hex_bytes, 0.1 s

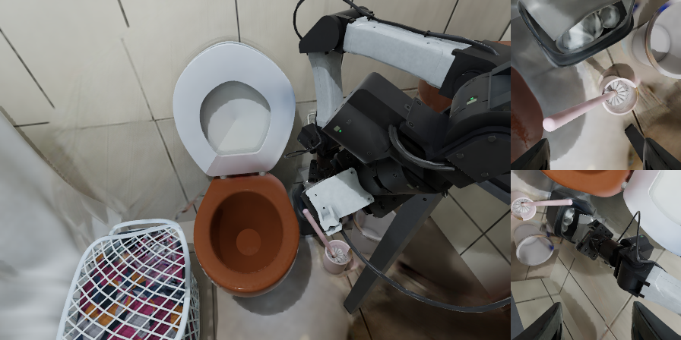R 144 333 294, -7 79 61, -52 -55 65, 45. L 208 678 583, 17 96 21, 96 -11 -27, 60. Camera 1122, -3 72 69, 100 4 0

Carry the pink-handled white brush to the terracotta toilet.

8188218AA7E17EF7A88D37D47E7812830799826645
